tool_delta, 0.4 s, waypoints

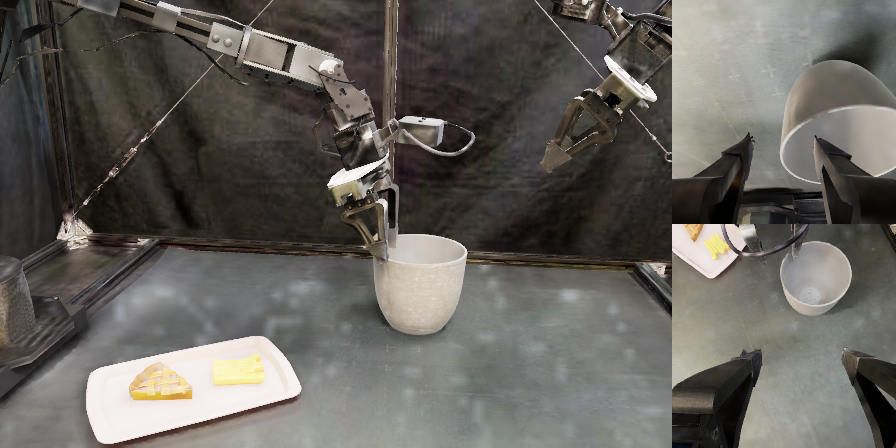R 241 129 645, -57 76 30, 47 1 88, 62. L 63 261 704, 36 93 -13, 30 2 95, 45. Camera 392, 0 31 95, 100 0 0

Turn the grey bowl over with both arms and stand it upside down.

R499500501500500500501 L489500492500496502499
